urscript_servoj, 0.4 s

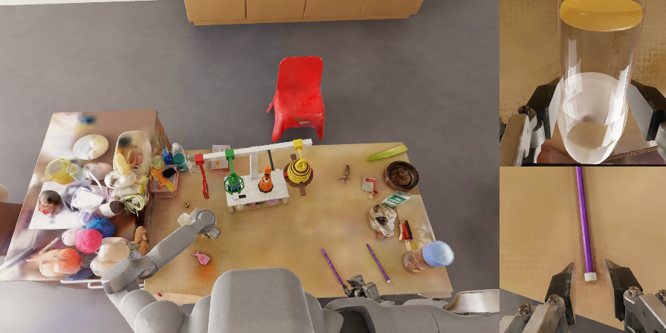R joints -96 -1 -21 107 62 21 16, 158 -403 53, 46 19 -87, 39 -92 0, 29. L joints 27 -52 38 -86 58 14 74, 447 272 31, 21 28 -94, -82 57 -1, 53. Camera 32 10 1451, 46 -1 -89, -4 -100 -1
servoj([-1.6804, -0.0088, -0.3641, 1.8640, 1.0884, 0.3712, 0.2749]) # right
rq_move(173) # right
servoj([0.4650, -0.9052, 0.6648, -1.5093, 1.0114, 0.2465, 1.2993]) # left
rq_move(103) # left

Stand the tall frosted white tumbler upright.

servoj([-1.6814, -0.0088, -0.3649, 1.8632, 1.0881, 0.3712, 0.2749]) # right
rq_move(174) # right
servoj([0.4636, -0.9058, 0.6672, -1.5070, 1.0109, 0.2408, 1.3019]) # left
rq_move(0) # left
